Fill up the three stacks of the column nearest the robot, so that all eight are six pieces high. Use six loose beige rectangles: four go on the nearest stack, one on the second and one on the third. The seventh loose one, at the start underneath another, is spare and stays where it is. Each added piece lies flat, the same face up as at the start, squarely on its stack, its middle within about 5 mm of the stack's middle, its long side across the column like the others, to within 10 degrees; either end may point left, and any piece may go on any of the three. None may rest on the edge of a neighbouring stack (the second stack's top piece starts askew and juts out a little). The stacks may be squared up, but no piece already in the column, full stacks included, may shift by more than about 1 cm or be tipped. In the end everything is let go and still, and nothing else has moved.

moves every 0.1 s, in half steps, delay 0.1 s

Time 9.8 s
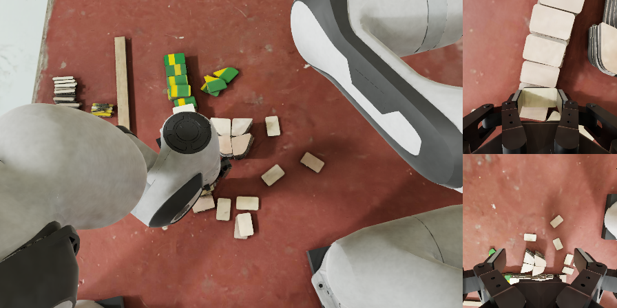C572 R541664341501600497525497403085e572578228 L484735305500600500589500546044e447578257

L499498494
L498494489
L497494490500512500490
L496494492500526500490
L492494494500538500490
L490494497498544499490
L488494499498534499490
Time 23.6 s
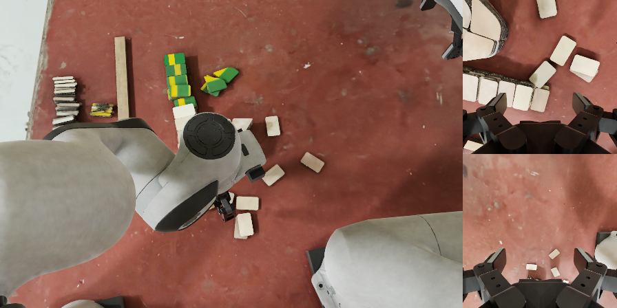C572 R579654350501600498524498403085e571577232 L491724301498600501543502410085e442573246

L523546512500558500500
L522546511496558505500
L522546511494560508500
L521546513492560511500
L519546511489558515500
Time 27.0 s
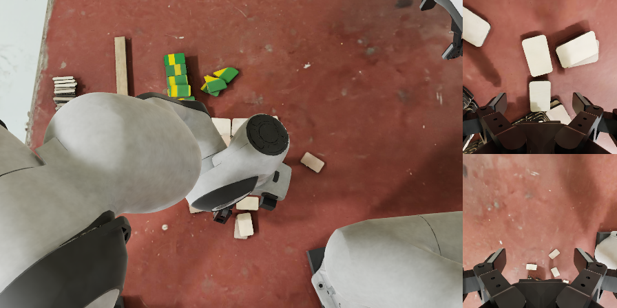C572 R579654350501600498524498403085e571577232 L495738302479598495474489404085e456582262

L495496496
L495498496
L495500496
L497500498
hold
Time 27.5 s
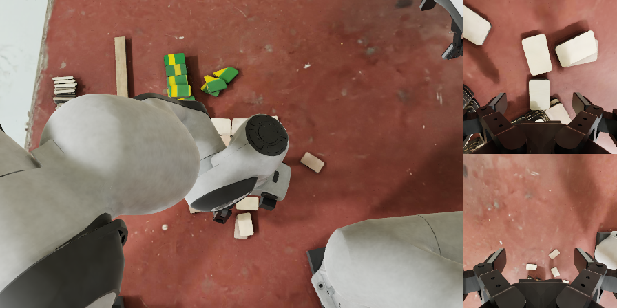C572 R579654350501600498524498403085e571577232 L495738302479598495475489404085e455582261

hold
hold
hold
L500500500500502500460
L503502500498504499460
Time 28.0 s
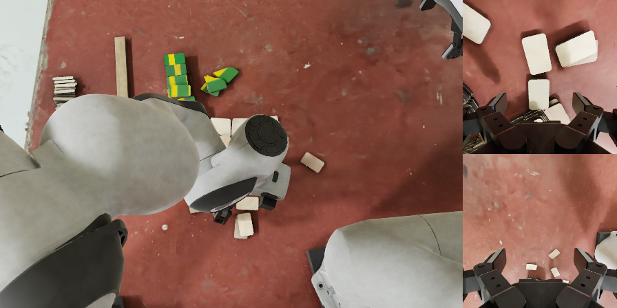C572 R579654350501600498524498403085e571577232 L495738301479598495476490403083e455582261

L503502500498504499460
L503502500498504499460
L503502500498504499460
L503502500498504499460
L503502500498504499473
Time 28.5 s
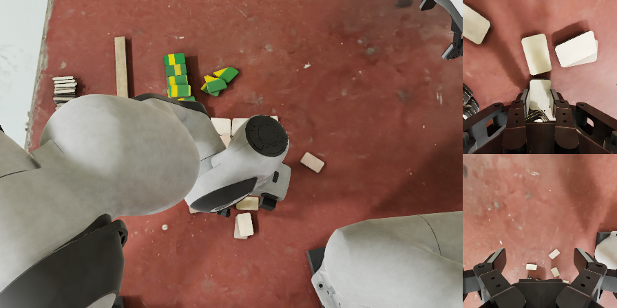C572 R579654350501600498524498403085e571577232 L495738301479598495476490404012e455582261

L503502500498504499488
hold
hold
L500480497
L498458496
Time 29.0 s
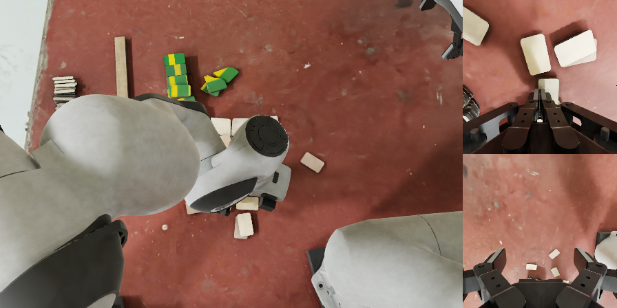C572 R579654350501600498524498403085e571577232 L495738301479598495474489404002e454581260

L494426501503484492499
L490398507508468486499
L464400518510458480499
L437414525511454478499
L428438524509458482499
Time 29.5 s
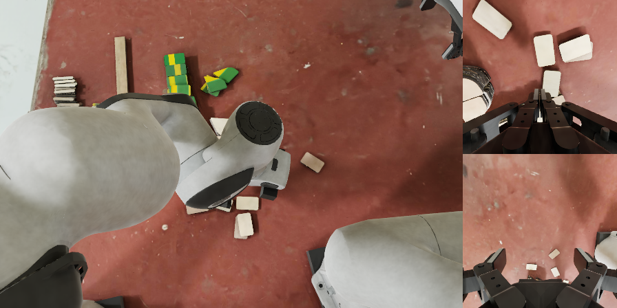C572 R579654350501600498524498403085e571577232 L493725305486599497486495401002e447577253

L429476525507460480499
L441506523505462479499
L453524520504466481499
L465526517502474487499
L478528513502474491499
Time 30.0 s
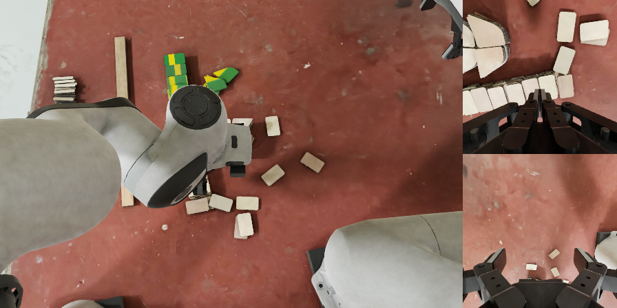C572 R579654350501600498524498403085e571577232 L482723310496600500506501400002e440573248

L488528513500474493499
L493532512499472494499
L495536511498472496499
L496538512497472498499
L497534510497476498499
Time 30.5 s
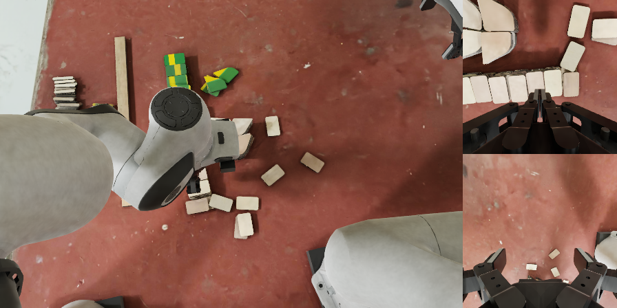C572 R579654350501600498524498403085e571577232 L479725311498600501516501401002e440574249

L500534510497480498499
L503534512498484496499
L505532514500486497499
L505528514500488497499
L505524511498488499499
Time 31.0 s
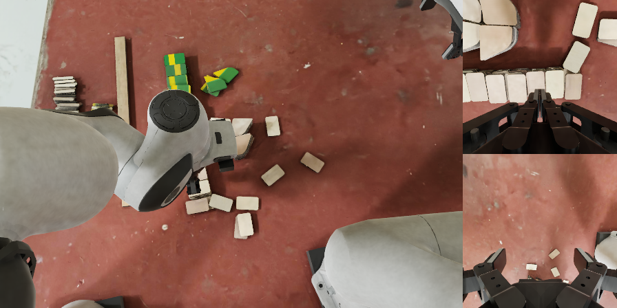C572 R579654350501600498524498403085e571577232 L479728311499600501519501402002e441575252

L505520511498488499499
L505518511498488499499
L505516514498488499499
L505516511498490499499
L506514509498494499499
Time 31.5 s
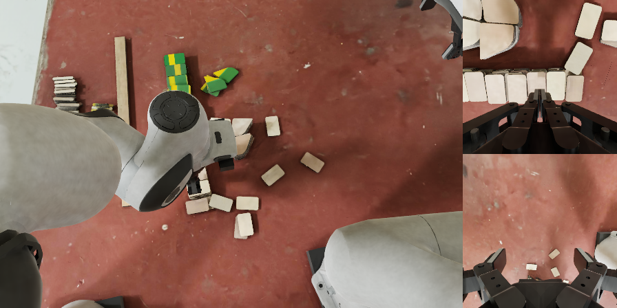C572 R579654350501600498524498403085e571577232 L479729312499600501523501403002e442575254

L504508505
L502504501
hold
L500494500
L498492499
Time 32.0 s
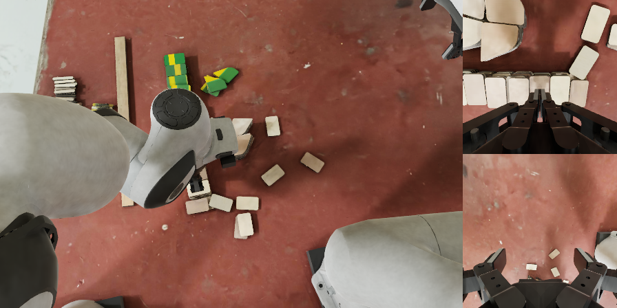C572 R579654350501600498524498403085e571577232 L480731313499600500525500403002e444576256

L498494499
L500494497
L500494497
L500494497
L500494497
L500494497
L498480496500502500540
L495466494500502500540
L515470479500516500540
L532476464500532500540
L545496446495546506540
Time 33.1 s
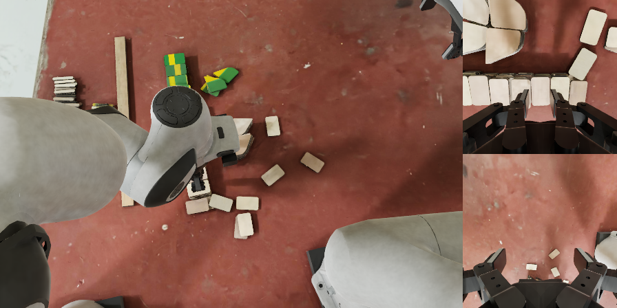C572 R579654350501600498524498403085e571577232 L482728312500600501520501402041e443576254

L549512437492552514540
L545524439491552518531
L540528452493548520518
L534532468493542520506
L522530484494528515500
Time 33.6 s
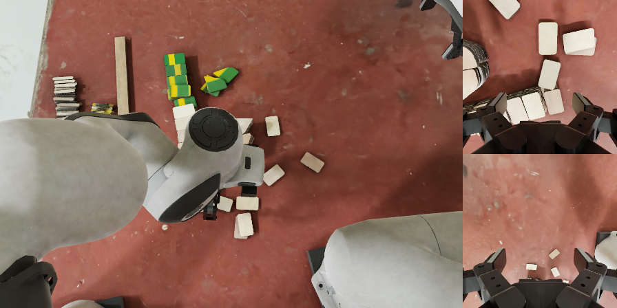C572 R579654350501600498524498403085e571577232 L491729301493600498492498400085e445576252

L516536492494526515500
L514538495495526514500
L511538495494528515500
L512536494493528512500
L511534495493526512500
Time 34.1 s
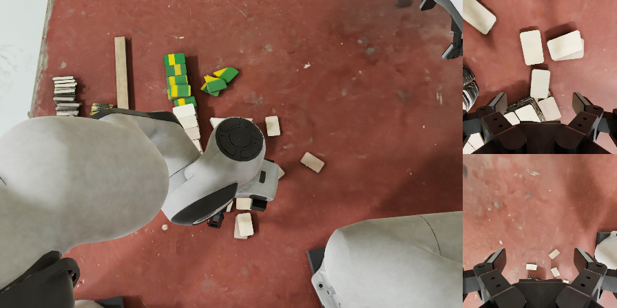C572 R579654350501600498524498403085e571577232 L493732299488599496480494402085e449577254

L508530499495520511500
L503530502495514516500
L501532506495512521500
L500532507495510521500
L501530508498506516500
